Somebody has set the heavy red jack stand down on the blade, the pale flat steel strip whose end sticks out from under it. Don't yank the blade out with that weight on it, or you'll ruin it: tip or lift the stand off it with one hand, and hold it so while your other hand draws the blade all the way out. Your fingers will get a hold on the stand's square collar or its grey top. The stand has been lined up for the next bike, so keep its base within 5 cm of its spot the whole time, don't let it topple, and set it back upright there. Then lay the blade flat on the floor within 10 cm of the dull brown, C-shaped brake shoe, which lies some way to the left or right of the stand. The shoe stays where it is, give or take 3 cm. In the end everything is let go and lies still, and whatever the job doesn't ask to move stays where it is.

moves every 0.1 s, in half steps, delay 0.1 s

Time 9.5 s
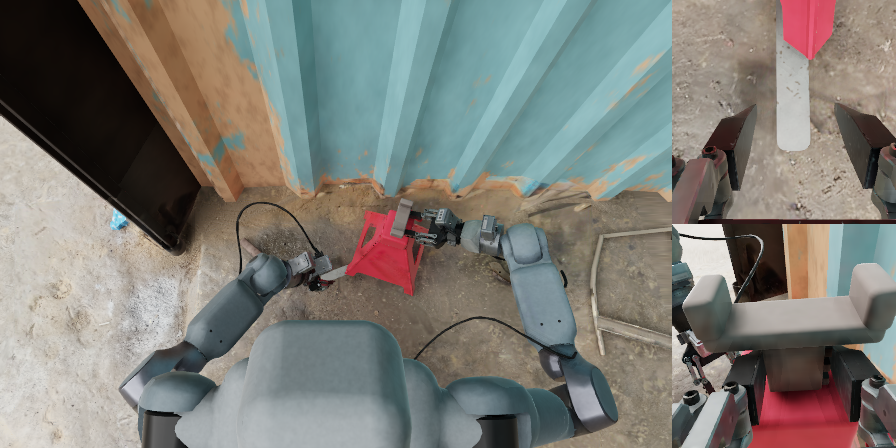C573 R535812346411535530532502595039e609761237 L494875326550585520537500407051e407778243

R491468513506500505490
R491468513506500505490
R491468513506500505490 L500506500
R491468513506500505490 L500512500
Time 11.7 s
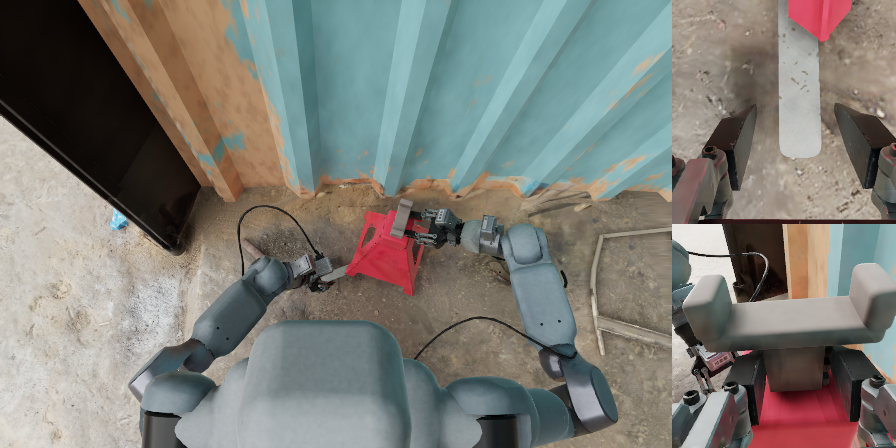C573 R535812346411535530532502595039e609761237 L494883327550584520537500407051e411779245

R491468513506500505490 L500500500500500500495
R491468513506500505490
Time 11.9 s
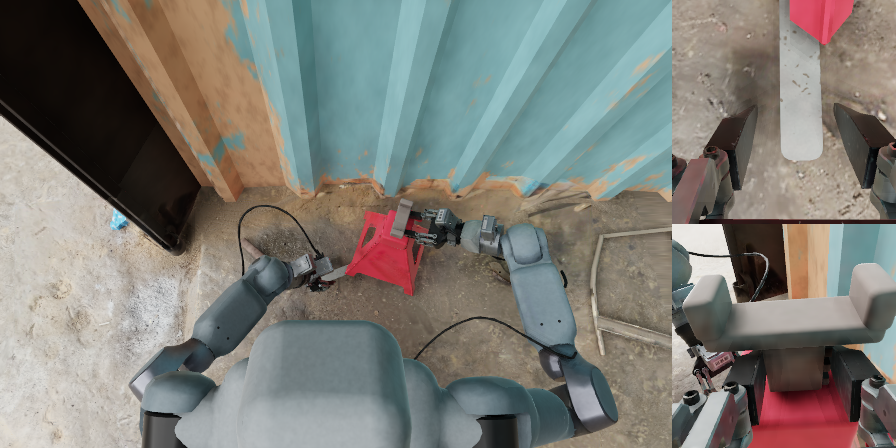C573 R535812346411535530532502595039e609761237 L494883327550584520537500407048e411779245

R491468513506500505490
R491468513506500505490 L500504498
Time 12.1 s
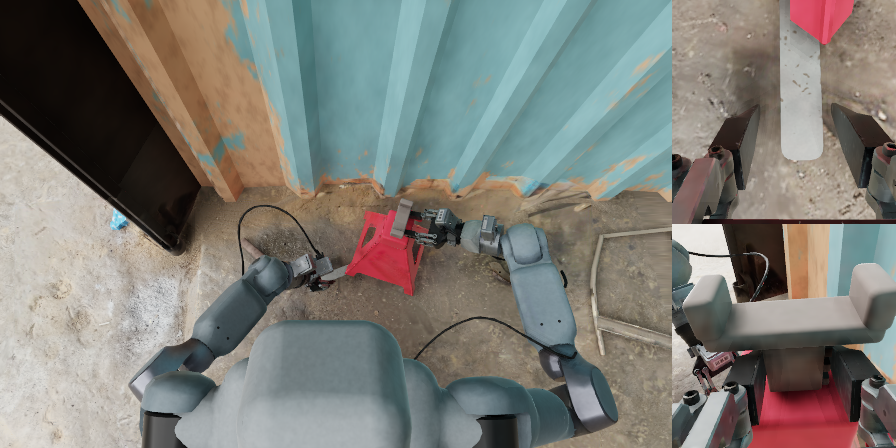C573 R535812346411535530532502595039e609761237 L494883328550584520537500407046e411779245

R491468513506500505490 L500504498
R491468513506500505490 L500506498500500500460
R491468513506500505490 L500506498500500500460
